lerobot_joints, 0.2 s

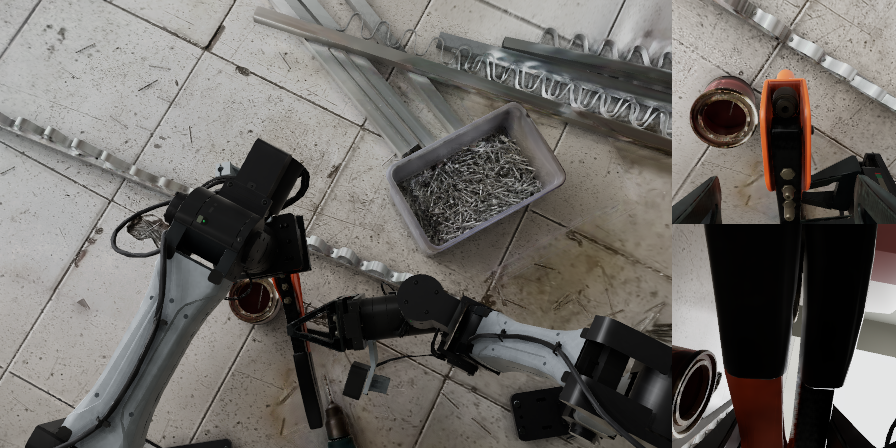R joints 54 97 31 55 -34 -106, 171 81 145, 4 99 -17, -16 17 97, 37. L joints -36 100 103 -87 5 -38, 259 101 217, 3 -14 -99, 1 -99 14, 66. Camera 109 42 1049, 21 -3 -98, -15 -99 0
{"right_j1.pos": 53.6, "right_j2.pos": 97.2, "right_j3.pos": 31.1, "right_j4.pos": 54.8, "right_j5.pos": -33.7, "right_j6.pos": -105.9, "right_grip.pos": 38, "left_j1.pos": -36.2, "left_j2.pos": 99.9, "left_j3.pos": 102.7, "left_j4.pos": -86.6, "left_j5.pos": 5.3, "left_j6.pos": -37.6, "left_grip.pos": 67}

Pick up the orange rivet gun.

{"right_j1.pos": 53.6, "right_j2.pos": 97.2, "right_j3.pos": 31.1, "right_j4.pos": 54.4, "right_j5.pos": -33.2, "right_j6.pos": -105.4, "right_grip.pos": 0, "left_j1.pos": -36.4, "left_j2.pos": 99.1, "left_j3.pos": 99.1, "left_j4.pos": -83.9, "left_j5.pos": 6.1, "left_j6.pos": -37.9, "left_grip.pos": 66}
